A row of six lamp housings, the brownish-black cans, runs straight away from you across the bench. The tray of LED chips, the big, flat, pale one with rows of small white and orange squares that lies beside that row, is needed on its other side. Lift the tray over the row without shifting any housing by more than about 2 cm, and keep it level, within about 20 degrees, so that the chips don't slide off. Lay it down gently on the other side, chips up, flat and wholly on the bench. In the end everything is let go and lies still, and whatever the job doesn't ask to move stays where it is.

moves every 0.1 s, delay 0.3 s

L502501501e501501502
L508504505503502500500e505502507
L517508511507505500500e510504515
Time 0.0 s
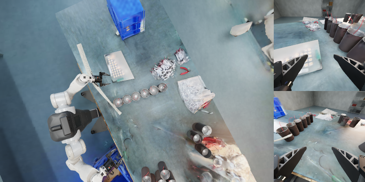C587 R462762122561559553567497425083e358764100 L430795294581558503506498400083e320783245

L525511516510507500500e515505522
L531515520513508501500e519505527
L536517524517510502500e523503532
L540519527520512503500e527501536
L541520532523513504500e529497540
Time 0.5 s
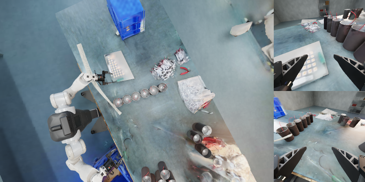C587 R462762122561559553567497425083e358764100 L440799301582558505496513401083e326784255

L539520537525514506500e531493542
L534519543527515509500e532488543
L528518550528515511500e531483543
L520516557528515513500e529478542
L509513565528514515500e526474539
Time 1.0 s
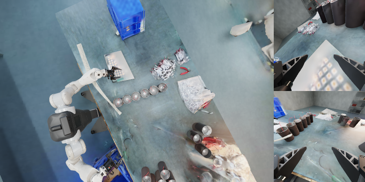C587 R462762122561559553567497425083e358764100 L460808319578562511469554422083e340781274

L497509573528512517500e522471536
L485505577526510518500e518469533
L474500578522508519500e514468529
L465495576519505519500e511469525
L459492571516503518500e507472520
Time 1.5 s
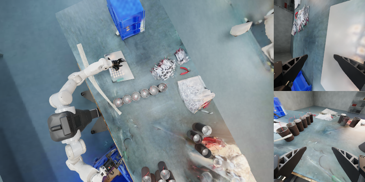C587 R462762122561559553567497425083e358764100 L463813353563572528435569469083e353768294

L458491562512502516500e504475516
L460490550509500514500e502479512
L468491537507499510500e501485508
L481495520503500506500e500492504
L492499508e500497502
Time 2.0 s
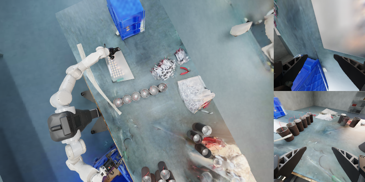C587 R462762122561559553567497425083e358764100 L443809387542579545414550491083e356755304

L497500502
hold
hold
hold
hold
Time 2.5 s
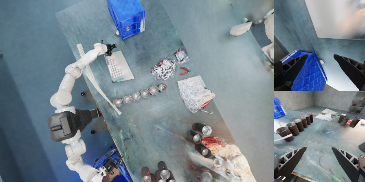C587 R462762122561559553567497425083e358765100 L438808392537580547411546492083e357752306

R501500501e501501500
R503500504502499499500e502503501
R506500509504499499500e505505502
R509499513506499498500e508508504
R512498518509498498500e511511505
R515498522511497497500e514513506
R517497527512496497500e517514508
R518495532513495497500e520516509
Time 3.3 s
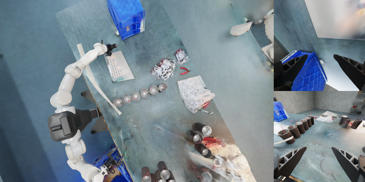C587 R465761126561554558568501427083e361767101 L438808392537580547412546492083e356752306

R520492536514495497500e523516511
R521490541515494497500e525517512
R521487546516493497500e528516514
R521484550516492497500e531515515
R519481555516490497500e534514516
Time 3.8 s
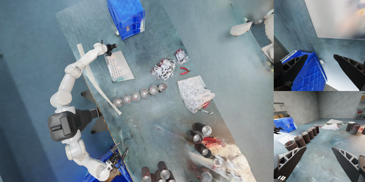C587 R474759142559536573574514434083e370774105 L438808392537580547412546492083e356752306

R517477559516489498500e537512518
R514473563516488499500e539510519
R510470566514487499500e540507520
R506469569512487499500e542504521
R501467572511486500500e543501521
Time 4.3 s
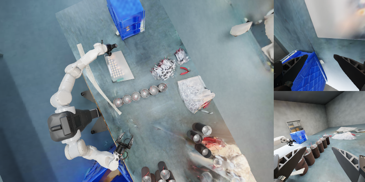C587 R484749170546510588584527453083e387781113 L438808392537580547412546492083e356752306

R494467574509484500500e544497522
R488467574506484500500e545493522
R482469574504484500500e544489522
R476472574501483499500e544485522
R471477573498484499500e543481522
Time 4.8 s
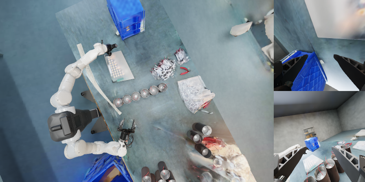C587 R485733206523491597592535481083e408781124 L438808392537580547412546492083e356752306

R467482569496485499500e540477521
R463489565493486498500e538474520
R462496561490488497500e536471520
R461504556488489497500e534468519
R463512550486490496500e531466517
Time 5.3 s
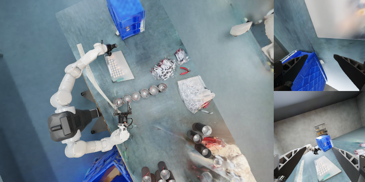C587 R471722242496493600594535507083e430772134 L438808392537580547412546492083e356752306

R468519543485492494500e528465516
R473525536484494493500e524464514
R479531530483497493500e521463513
R486534523483499492500e518463512
R493536516483500491500e515463510
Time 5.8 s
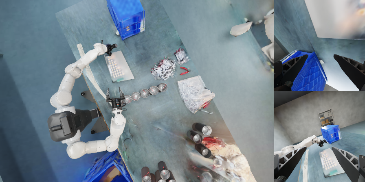C587 R453727268479518596594532515083e445756143 L438808392537580547412546492083e356752306

R501536510483501491500e513463509
R508535505483503490500e510464508
R514534500484504490500e508466507
R518531496486505491500e506469505
R523527493487506491500e504471504
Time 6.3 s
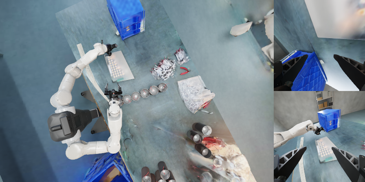C587 R449746277484549586597522506083e453738148 L438808392537580547412546492083e356752306

R523522491488505491500e503473504
R523518489489505491500e502476503
R523515489491505492500e501480502
R520512490493504494500e500483502
R517508491494504495500e500486501
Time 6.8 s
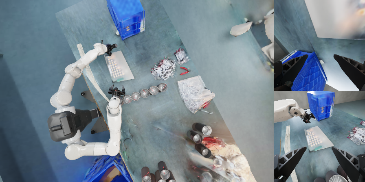C587 R459760274501569572600506493083e456723151 L438808392537580547412546492083e356752306

R513505494496503496500e500490501
R507503497498501498500e500494501
R503501499e500498500
hold
hold
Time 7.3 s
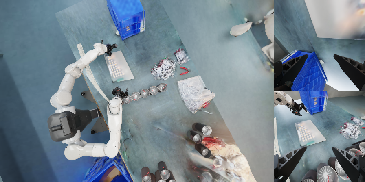C587 R467765270512576564599496487083e456716151 L438808392537580547412546492083e356752306

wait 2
R498509501498500499500e500501505
R492534504492500496500e499503518
R485565505485499493500e496507535
R478587502480497489500e492511547
R479593496477495484500e487513554
R481586492477493479500e481513556
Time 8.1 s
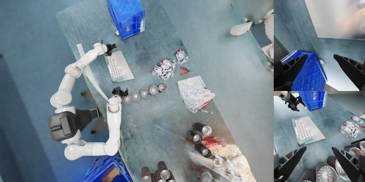C587 R465778271517581555599488488083e454717160 L438808392537580547412546492083e356752306

R487570490480492476500e477513552
R491552492485491477500e476511544
R496533495489492481500e479508533
R499518497494495488500e486505520
R501507498498498495500e495503507
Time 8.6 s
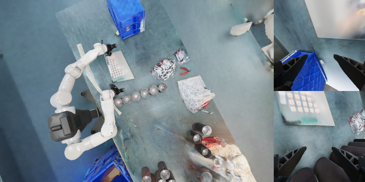C587 R457814269542586530589454507083e447722182 L438808392537580547412546492083e356752306

R502502498
hold
hold
hold
R500504499500501500460 L501506500501500500460
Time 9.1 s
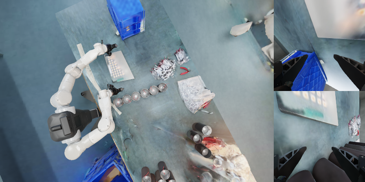C587 R457820269552581527580443517083e442724191 L438808392537580547412546492083e356752306

R499506499500501500460 L501512500501500500460
R498507500499500500460 L500517498499500501460
R498507501500500500460e495497506 L499517499499500500460
R498507500500500501464e496497506 L500515499500501500463
R500505500500500500481 L499517499500500501480
R500505500 L500517498
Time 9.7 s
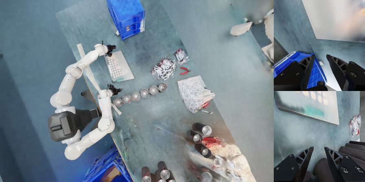C587 R456823268552581527580443516020e441725191 L439812392538580547412547492019e358753305

R498505500 L500512499
R498505501 L500511500
R499506501 L500513500
R498507500 L500516499
R498507500 L500515499500501500500
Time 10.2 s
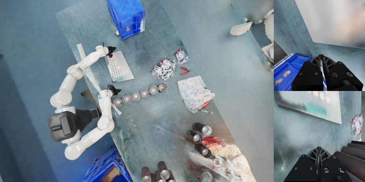C587 R456825268553581526580443515000e440726192 L439819391538580547412546493000e359755304

R497507501 L500515499
R497507500 L500515499
R497507500500501500500 L501516498
R498505500 L500512499
R498504501 L500507494
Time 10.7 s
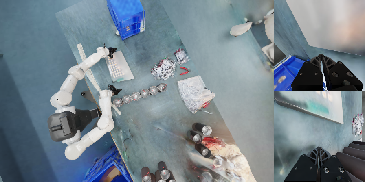C587 R456828268553581526580442515000e439728193 L439826391538580547412547493000e362757303

R499502501 L501502489
R499502501 L503501485
R499502501 L503501485
R498502500 L503501485
R498502501 L503501485
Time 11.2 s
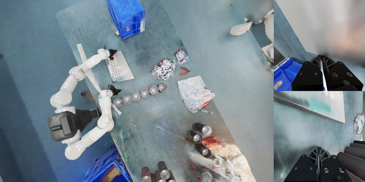C587 R456830268553581526580442515000e439730193 L439830388538580547412546493000e361759302

R498502501 L503501487
R498502501 L502501487497502501500
R498501500 L502500486494504501500
L503499486493504501500
L504501484492504502500
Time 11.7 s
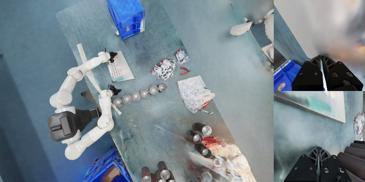C587 R456831268553581526580442515000e439730193 L440831380538580546411546493000e356761301

L504502482492504502500
L503503483493504501500
L503504482492505501500
L504504480491505502500
L503505482492504502500
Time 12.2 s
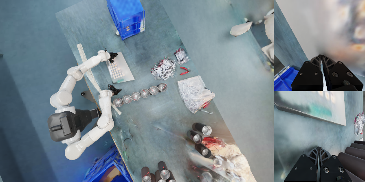C587 R456831268553581526580442515000e439730194 L441830374538586534410543493000e357759302

L503505481492504502500
L503505480491504502500
L503505481491504502500
L502505482492503502500
L502505484492503501500
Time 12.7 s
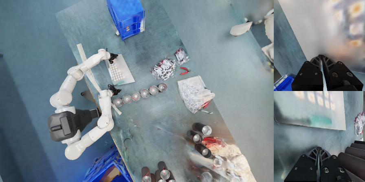C587 R455831268553581526580442515000e439730194 L442830367538591520408540494000e358758302

L503504485493503501500
L502503489495502501500
L502503488495502501500
L502503488495502501500
L502503488495503501500
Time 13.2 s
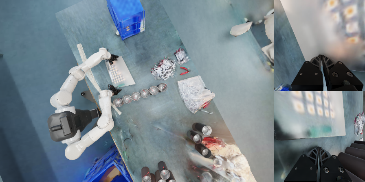C587 R456831268553581526580442515000e439730194 L443830360536593506407537493000e362758302

L502503489495502501500
L502503491495502501500
L502502492496502501500
R499499502 L502502493
R499499504 L503503493
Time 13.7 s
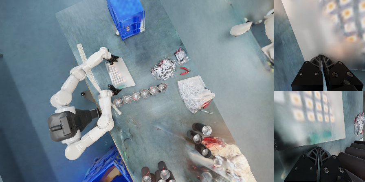C587 R456831268553581526580442515000e438730194 L444831356535594498406535493000e365757302

R499499504 L503503492
R499499503 L503503491
R498499503 L503503492
R498499503 L503502494
R498499503 L503502494
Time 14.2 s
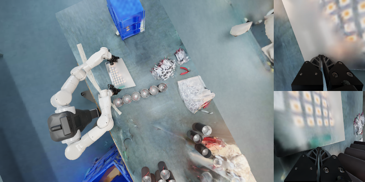C587 R455830269553580526580442515000e438730194 L444831354534594496406534493000e366757302

R498500503 L503502493
R498499503 L504502493
R497499504 L504502492
R497499505 L504503491
R497498506 L505503491
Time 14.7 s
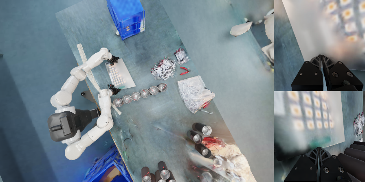C587 R455830270553581525580442515000e437730195 L445831354534594496406534492000e365758302

R496498507 L505503490
R496498507 L506503489
R496498508 L506503488
R496497509 L507503487
R495497509 L507503487498502499500
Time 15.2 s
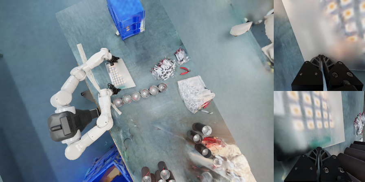C587 R455830270554581524580442515000e437730195 L445831354534594497406533492000e365758301

R495497509 L507503487498503499500
R496497509 L507503487498503499500
R496497509 L507503487498503499500
R495497509 L507503487498503499500
R495497509 L507503487498503499500
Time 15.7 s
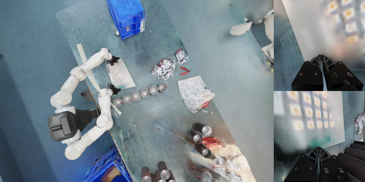C587 R455830270554581524580442516000e437729196 L445831354533594498406533491000e364758301

R496497509 L507503487498503499500
R496497509 L507503487498503499500
R495497509 L507503487498503499500
R496485511502498501500 L508492487498501498500
R496473512502496501500 L509481488498500498500
R498457514504497500500 L511465490498501498500
R498450512504499499500 L510458489498502498500
R499442513504499499500 L511450489499503497500
R499439512504498500500 L510447489498503497500
R499458513505499499500e498467498 L511466489498503497500e497487508
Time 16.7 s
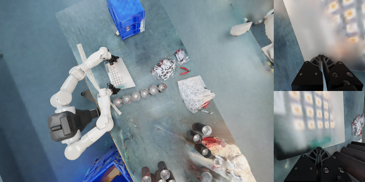C587 R455821269552582523581444518000e439723194 L444821353532595499406532489000e362757303

R497481513505499499500e495482504 L511489489499502497500e498493504
R497492511503498499500 L508502488498502499500
R498493511503499500500 L508501488498503498500
R498493512504499499500 L508501488498503498500
R498493512504499499500 L508501488498503498500
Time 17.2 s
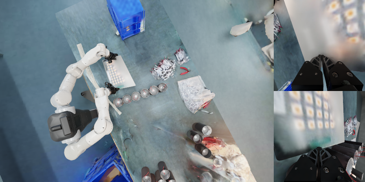C587 R455805269552582524581444518000e440710192 L445805354533594499406533489000e359752306

R497493511504499499500 L509500488498503498500
R496493512504498500500 L509500488497503498500
R496494512504498500500 L509500488497503498500
R498493511504499499500 L509501488497502498500
R498493511504499499500 L509501488498502498500
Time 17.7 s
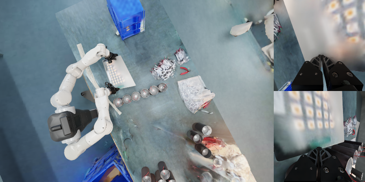C587 R455805269552582524581444518000e440710192 L445805354533594499406533490000e359752306

R498493511504499500500 L508501488498502498500
R498493511504499500500 L508501488498503499500
R498492512504499499500 L509500488498503498500
R498492512504499499500 L509501488498503498500
R498493512504499500500 L508502488497503498500
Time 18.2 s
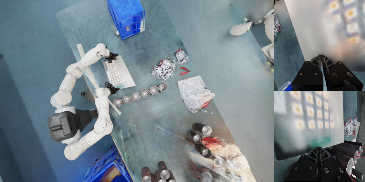C587 R455805269552582524581444519000e440710192 L445805353533594499406533489000e359752306

R498493512504499500500 L508501488498503499500
R498492512504499499500 L508501488498502499500
R498492512504499499500 L508501488498502498500
R498470510504499499500 L509478486498503498500
R499447508504499500500 L510455484497503498500
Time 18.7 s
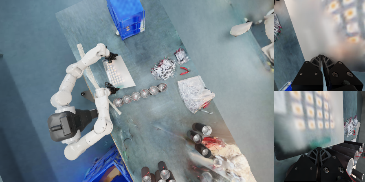C587 R455805269552582524581444518000e440708191 L445805354533594499406533490000e359751306

R503434506505499499500e494449487 L514442481498502496500
R502437501505499499500e489445485 L514446476498502497500e496474511
R506439493505499498500 L516449467498504498500e491465514
R506442487505499499500 L515454462499504499500
R506451478504498499500e492457464 L516462452499504498500
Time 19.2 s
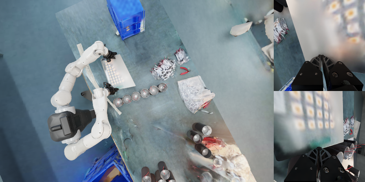C587 R455788267551583523581445518000e440696187 L445788351533594499406533488000e359746308

R507459472505498499500e488457460 L517467445499504498500
R509472480505498498500 L515482453498505499500
R505483494505498498500 L511492466498505499500
R501490499504498499500e487483494 L508497471497503499500e499492501
R503489499504499499500e482479495 L509496471497504499500e499491501
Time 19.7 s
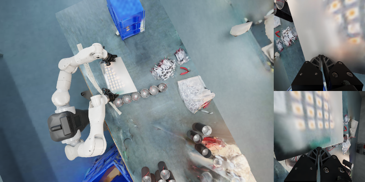C587 R461767250552582524581444518000e436675170 L451768334534594500406534489000e356732313

R504487498504499498500 L509496470498504499500
R503489498504498499500 L509496470498504499500
R502489499505498499500e489488491 L509496471498504499500
R501490502505498499500e486486496 L508497474498504499500
R503490502504498498500 L508499473498504499500e501493501
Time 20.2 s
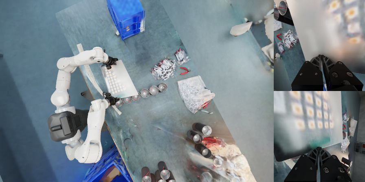C587 R462766243552582524581444518000e433669165 L452767327534594500406533489000e355729313

R503492500504498499500 L508500472498504499500e501491501
R503491499504498499500 L507498471497504499500
R502492499504498499500e492492491 L507498471497504499500
R502492499504498499500e491491491 L508499470498504499500
R504491498504498499500 L508499469498504500500
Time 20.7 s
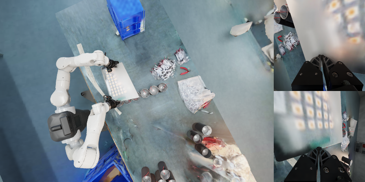C587 R464765236552582524581444517000e430664159 L454766320534594499407534489000e356727314

R503492499505498499500 L508499471498504500500
R502492502505498499500 L507499474498504499500e504492500
R502492502504497499500 L506499474498504499500e503491501
R503492501504497499500 L505498472498504500500
R503492499504498499500e495496489 L506498470498504500500
